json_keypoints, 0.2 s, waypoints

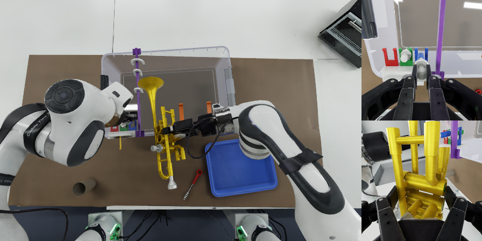R 490 45 307, -21 96 -19, -14 -22 -97, 76. L 545 211 246, 0 -1 -100, 8 -100 1, 16. Camera 460 4 891, 13 -1 -99, 1 -100 1
{"right": {"points": [514.8, -70.0, 329.3, 496.6, 55.6, 353.6, 483.1, 34.8, 260.5]}, "left": {"points": [544.1, 211.4, 366.3, 546.1, 192.5, 246.4, 543.2, 228.8, 246.2]}}

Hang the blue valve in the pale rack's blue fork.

{"right": {"points": [514.7, -69.9, 329.4, 493.7, 51.4, 334.2, 485.9, 39.2, 279.9]}, "left": {"points": [541.7, 209.7, 362.4, 544.0, 199.4, 242.5, 542.4, 219.3, 242.4]}}
